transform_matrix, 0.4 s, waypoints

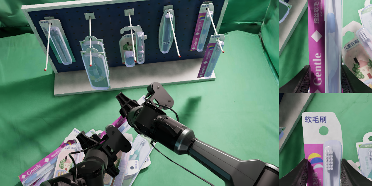R 337 38 159, 46 21 -86, -61 -63 -48, 40. L 256 125 146, 65 -1 -76, -59 -63 -50, 39. Camera -8 4 908, 49 2 -87, 0 -100 -2
right matrix: 0.647 -0.611 0.456 0.337 -0.746 -0.631 0.213 0.038 0.158 -0.477 -0.864 0.159; gripper: 0.040
left matrix: 0.471 -0.595 0.652 0.256 -0.778 -0.629 -0.012 0.125 0.417 -0.501 -0.759 0.146; gripper: 0.039

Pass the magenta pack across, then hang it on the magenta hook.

right matrix: 0.650 -0.608 0.455 0.337 -0.743 -0.634 0.214 0.038 0.159 -0.477 -0.864 0.159; gripper: 0.029
left matrix: 0.458 -0.601 0.654 0.256 -0.782 -0.623 -0.025 0.125 0.423 -0.500 -0.756 0.146; gripper: 0.066
